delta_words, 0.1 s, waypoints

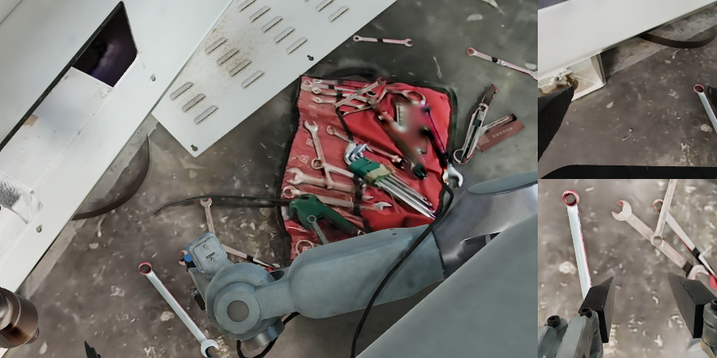R -91 1096 330, -19 92 35, 84 -4 54, 45. L -304 954 175, -40 57 72, 87 -2 49, 101. Camera 1202, 0 90 43, 100 0 0

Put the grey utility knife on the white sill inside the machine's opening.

R right 14 up 12 away 7 tipaway 1 cw 2 open 2
